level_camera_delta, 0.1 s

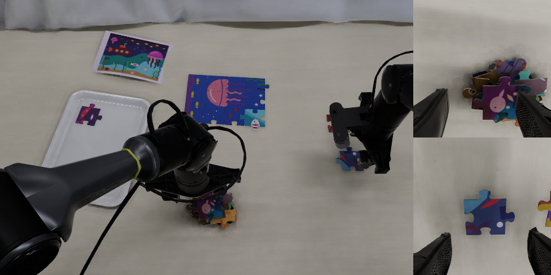R 311 698 346, 3 100 -1, 1 1 100, 63. L -22 694 249, 2 100 1, 100 -2 9, 62. Camera 754, 0 88 47, 100 0 0

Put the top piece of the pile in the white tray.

R499498501500500500499 L524505480499495501499
